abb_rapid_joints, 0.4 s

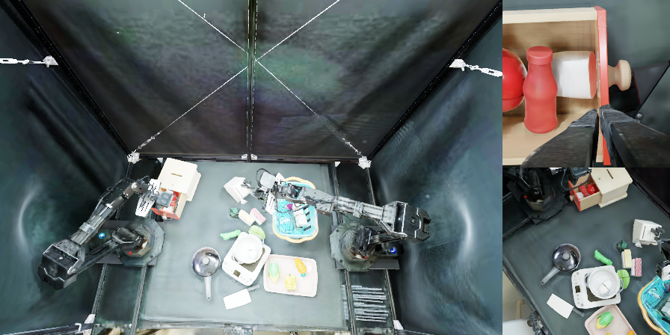R joints -20 -12 23 2 24 -2, 147 -23 263, 25 76 -59, -95 32 1, 0. L joints 65 -41 50 -14 77 80, 125 365 150, -5 -23 -97, -97 22 0, 0. Camera -223 -1 1229, 45 -1 -89, 2 -100 2
T_ROB_R: MoveAbsJ [-20.1,-11.7,22.8,2.5,23.9,-1.7], vmax, fine, tool0;
T_ROB_R: g_MoveTo 0.0;
T_ROB_L: MoveAbsJ [65.3,-40.6,49.6,-13.9,77.0,80.1], vmax, fine, tool0;
T_ROB_L: g_MoveTo 0.0;

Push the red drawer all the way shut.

T_ROB_R: g_MoveTo 0.5;
T_ROB_L: MoveAbsJ [60.9,-47.8,54.5,-13.0,78.3,74.6], vmax, fine, tool0;
